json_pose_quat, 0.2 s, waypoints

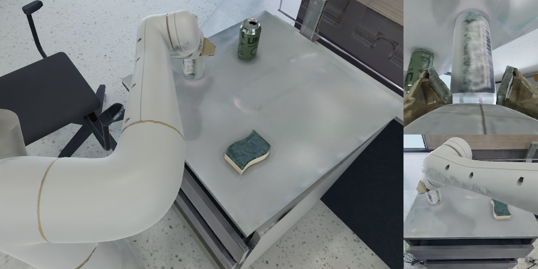R 562 148 106, 53 46 -71, -65 76 1, 98. Camera 170 -408 669, 34 45 -83, 80 -61 0
{"arm": {"position": [0.562, 0.148, 0.106], "rotation": [0.354, -0.318, 0.870, 0.133], "gripper": 0.098}}

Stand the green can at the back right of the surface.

{"arm": {"position": [0.544, 0.114, 0.146], "rotation": [0.358, -0.321, 0.867, 0.134]}}
